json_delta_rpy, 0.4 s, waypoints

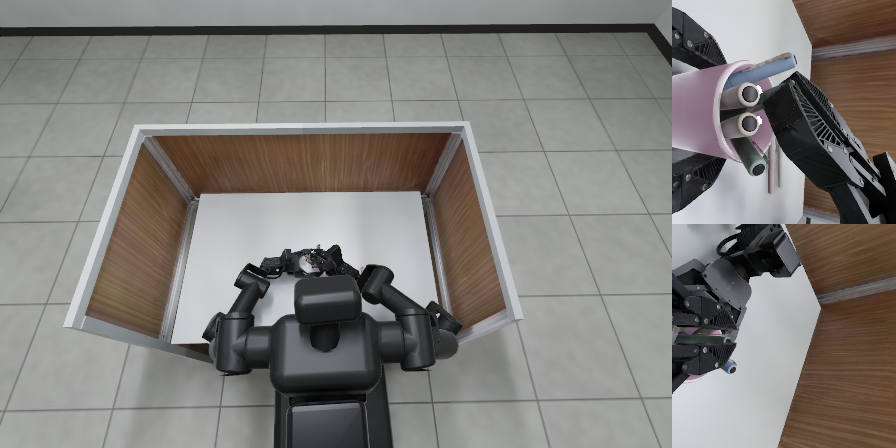R 413 50 134, 62 62 -48, 66 -74 -10, 16. L 403 25 38, 16 -94 -31, -99 -17 0, 88. Camera -116 -19 1400, 46 -1 -89, -2 -100 0

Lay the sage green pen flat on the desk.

{"right": {"position": {"x": 30.4, "y": 11.3, "z": 108.3}, "rotation": {"roll": 0.2, "pitch": -0.4, "yaw": 0.0}, "grip": 0.00}, "left": {"position": {"x": 0.0, "y": 0.1, "z": 0.0}, "grip": 0.74}}
